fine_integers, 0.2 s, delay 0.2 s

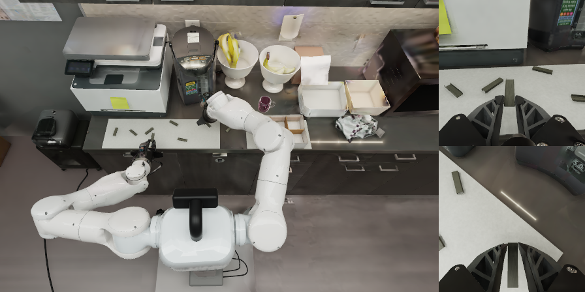R 591 -12 66, 33 28 -90, 65 -76 0, 11. L 473 248 57, 92 -7 -39, -8 -100 0, 13. Camera -158 -44 1167, 48 -3 -88, -3 -100 2
59103,-1162,6613,-27449,-10128,-6247,1126,47280,24844,5651,25880,-1058,17076,1339

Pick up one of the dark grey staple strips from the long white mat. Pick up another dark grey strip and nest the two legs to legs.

58441,-4042,7794,-27960,-8942,-6473,700,47535,18983,7206,25478,-1428,17133,766
